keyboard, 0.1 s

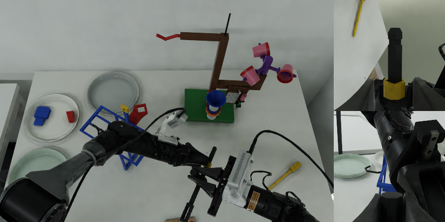R 69 697 223, -89 12 45, 43 -10 89, 16. L 84 726 270, 92 36 -14, 32 -91 -25, 30. Camera 912, 0 87 50, 100 0 0

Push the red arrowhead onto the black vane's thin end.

R> x15 L> a3 r2 w1
